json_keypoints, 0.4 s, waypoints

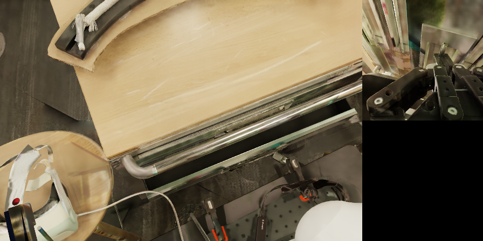R 265 -115 -271, 76 60 25, 31 -1 -95, 6. Camera 149 226 798, 28 -12 -95, -39 -92 0
{"arm": {"points": [173.6, -186.5, -300.2, 260.9, -114.4, -258.3, 269.1, -114.6, -283.3]}}

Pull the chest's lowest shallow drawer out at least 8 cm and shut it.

{"arm": {"points": [157.8, -186.9, -302.5, 245.0, -115.3, -260.7, 251.7, -115.2, -279.5]}}
